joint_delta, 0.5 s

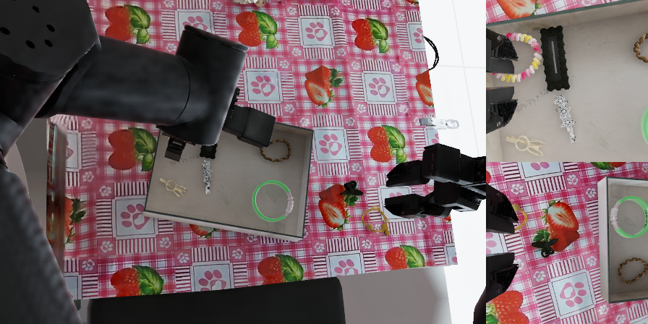R joints -71 -78 113 -125 -34 35 18, 262 -272 76, 7 30 -95, 97 -23 0, 23. L joints -83 22 -127 -94 32 44 -31, 382 115 29, -1 1 -100, -94 34 1, 16. Camera 154 212 858, 21 -25 -95, -8 -97 23

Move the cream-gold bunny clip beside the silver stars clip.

R500500500500500500500501 L408564465322484532500511
